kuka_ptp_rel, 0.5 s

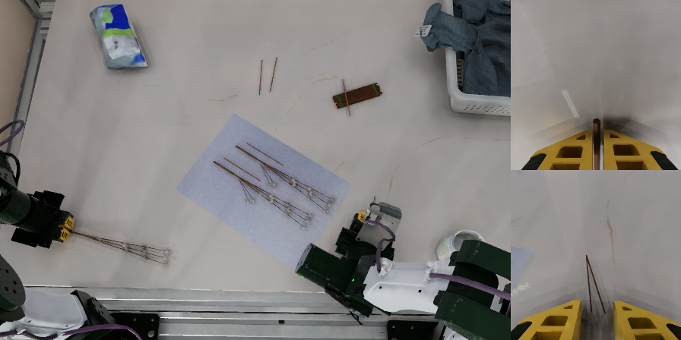R joints 64 94 23 -10 61 80, 217 -191 12, 81 -32 -49, -37 -93 0, 18. L joints 35 92 47 -52 6 -41, 188 412 13, -3 -16 -99, 97 -23 0, 3. Camera 0 -4 856, 35 5 -93, 3 -100 -4

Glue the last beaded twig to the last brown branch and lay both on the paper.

R: PTP_REL {A1 -0.12, A2 -11.65, A3 4.05, A4 -21.50, A5 -2.44, A6 -1.70}
R: GRIP(0.0)
L: PTP_REL {A1 -0.58, A2 -4.40, A3 4.79, A4 -12.52, A5 0.25, A6 -1.54}
L: GRIP(0.0)
